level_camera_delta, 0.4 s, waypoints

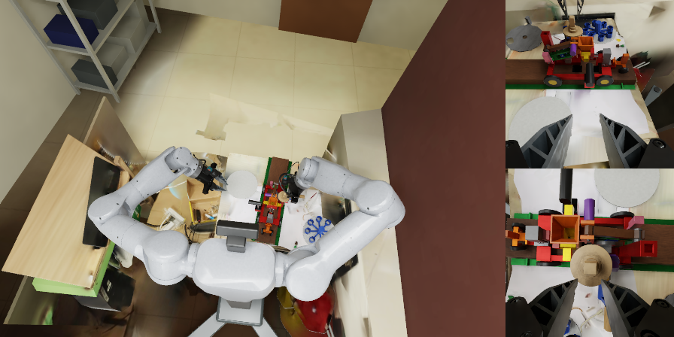R 182 1190 518, -24 97 5, 18 0 98, 24. L -100 1164 537, 70 70 -13, -19 0 -98, 28. Camera 1355, 2 88 48, 100 -2 0

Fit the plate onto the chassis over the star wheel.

R538490508504515501501 L500500500500500500501
